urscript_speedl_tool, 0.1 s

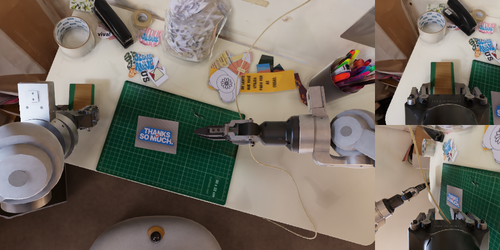R 94 615 110, -93 37 6, 37 93 -2, 33. L -163 651 168, 0 88 47, 100 -1 2, 53. Camera 700, 10 97 20, 99 -11 0

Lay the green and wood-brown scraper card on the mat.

speedl(in_tool([0.004, -0.005, -0.001, 0.00, 0.00, 0.00]), a=5) # right
rq_move(175) # right
speedl(in_tool([-0.006, 0.049, -0.029, -0.32, 0.10, 0.58]), a=5) # left
rq_move(150) # left
